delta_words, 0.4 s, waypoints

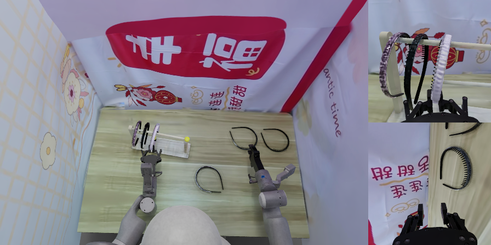R 291 1126 386, -11 44 89, 5 90 -44, 31. L -150 1140 403, -1 3 100, 100 -3 2, 8. Camera 1258, 0 91 42, 100 0 0

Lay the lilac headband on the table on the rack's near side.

R right 0 tipaway 0 open 1 L right 5 up 5 near 6 ccw 1 close 8
